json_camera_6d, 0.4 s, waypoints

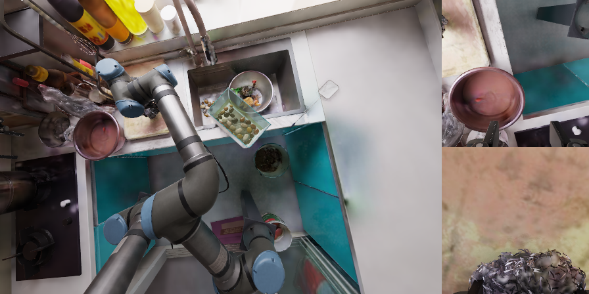R -383 -193 738, -4 19 98, 90 -42 12, 70. L -513 -4 324, -16 15 98, -6 99 -16, 52. Camera 945, -9 -8 -99
{"right": {"position": [-0.383, -0.193, 0.738], "rotation": [-0.435, -0.887, 0.155, 0.899, -0.420, 0.121], "gripper": 0.070}, "left": {"position": [-0.513, -0.004, 0.324], "rotation": [0.985, 0.083, 0.152, -0.059, 0.986, -0.157], "gripper": 0.052}}

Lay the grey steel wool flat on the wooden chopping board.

{"right": {"position": [-0.383, -0.191, 0.749], "rotation": [-0.435, -0.886, 0.158, 0.899, -0.420, 0.122], "gripper": 0.030}, "left": {"position": [-0.513, -0.004, 0.324], "rotation": [0.985, 0.083, 0.151, -0.059, 0.986, -0.156], "gripper": 0.052}}
